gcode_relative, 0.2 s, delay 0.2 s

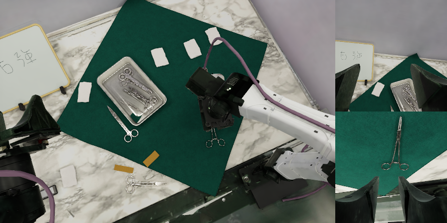R 200 -180 80, 2 -1 -100, -26 -97 0, 34. L 358 222 372, 99 -8 12, -10 -97 24, 88. Camera 155 -2 774, 21 -9 -97, -40 -91 0

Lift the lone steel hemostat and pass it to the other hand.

T1 G91 G1 X-0.3 Y-1.1 Z-6.0 A0.1 B-0.2 C-0.2 S34.8
